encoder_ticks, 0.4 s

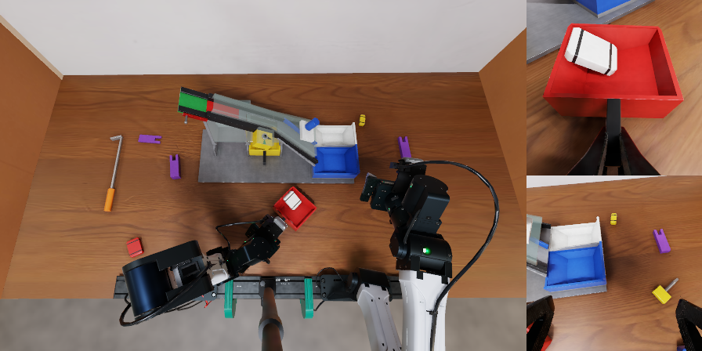R joints -10 46 46 -41 0 0, 259 -295 237, 75 -13 -65, -18 -98 0, 96. L joints -67 97 12 51 -19 -12, 178 -28 34, 61 -59 -53, -70 -71 0, 10. Camera 49 9 891, 32 1 -95, 0 -100 -1
1931,2567,2573,1577,2043,2049,96,1289,3150,2180,2630,1836,1906,10

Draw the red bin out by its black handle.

1931,2567,2573,1577,2043,2049,96,1300,3154,2187,2632,1859,1923,0
